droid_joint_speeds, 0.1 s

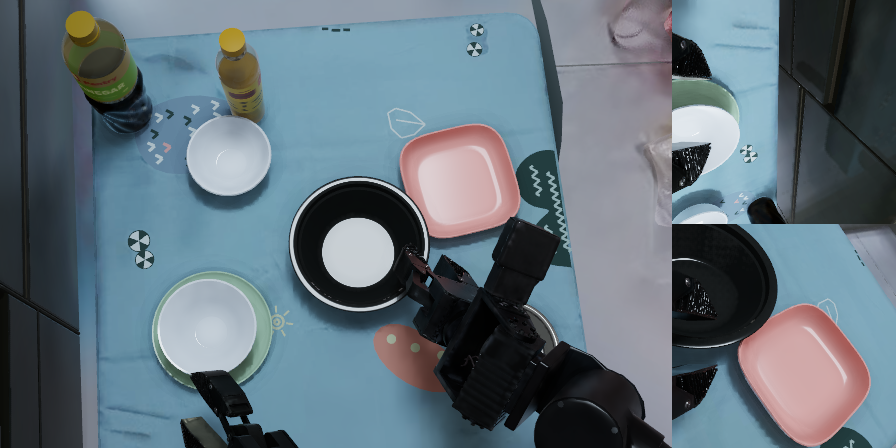R joints 1 -30 39 -109 -79 9 -51, 400 -98 51, 62 13 -78, -31 -86 -40, 9. L joints 18 14 -53 -101 36 -58 78, 263 159 96, 63 47 -62, 78 -30 56, 19. Camera 163 23 1158, 25 -2 -97, -9 -100 0

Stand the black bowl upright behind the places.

[0.02, -0.01, 0.01, 0.00, 0.04, -0.04, 0.03, 1.00, 0.00, 0.00, 0.01, 0.00, 0.00, 0.00, 0.00, 0.76]
